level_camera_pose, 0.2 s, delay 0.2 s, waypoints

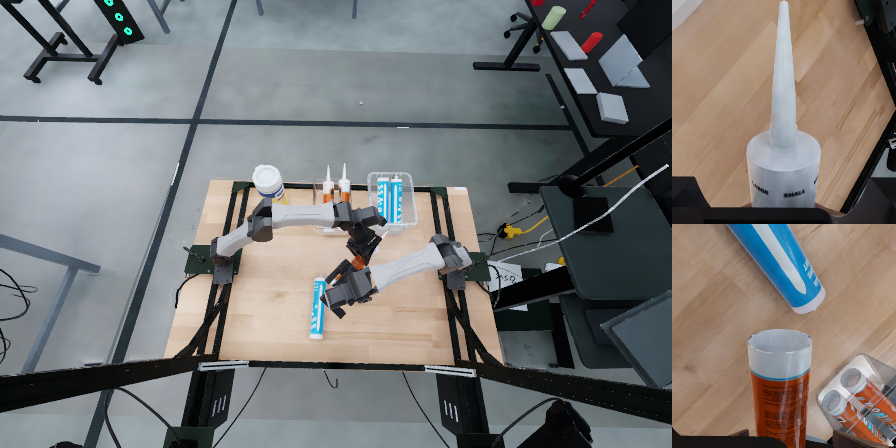R 71 914 234, -20 89 40, -69 -42 59, 74. L 109 935 272, 44 83 -33, 55 -54 -63, 44. Camera 1052, 1 91 41, 100 -2 0
R518729309480589540431458559074 L527734318544583467555446437044

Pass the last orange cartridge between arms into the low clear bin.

R510719291468592520422462550074 L526726319548579461550440438033
